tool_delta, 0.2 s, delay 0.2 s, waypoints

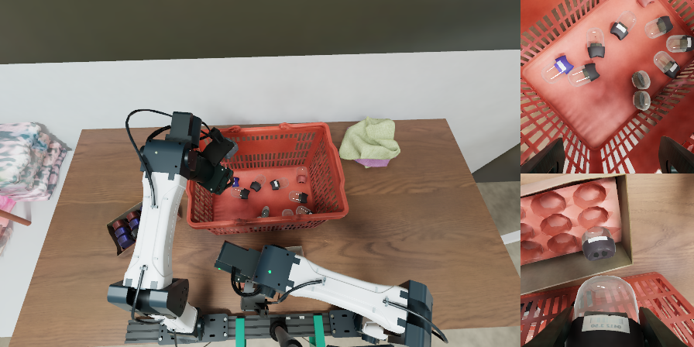R -18 735 101, -17 97 19, -98 -17 3, 40. L -98 618 311, 36 89 27, 79 -13 -60, 60. Camera 916, 0 89 46, 100 0 0

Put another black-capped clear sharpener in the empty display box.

R516493535502511483495 L500499500500500500501
